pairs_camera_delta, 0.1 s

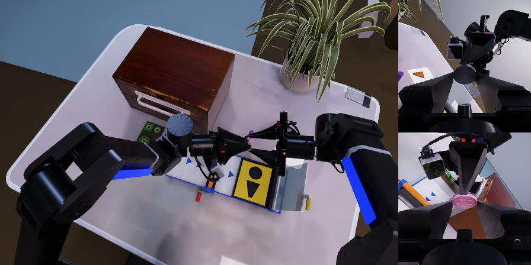R 138 28 564, -90 -6 44, -11 -93 -36, 39. L 118 28 566, 100 -3 7, 7 37 -93, 39. Camera 803, -2 -39 -92

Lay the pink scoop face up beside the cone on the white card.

R: position x=+0 y=+0 z=+0 rotation rx=+0.1 ry=-0.1 rz=+0.0 grip=-9 | L: position x=+0 y=+2 z=+0 rotation rx=-0.3 ry=-0.2 rz=+0.3 grip=+21
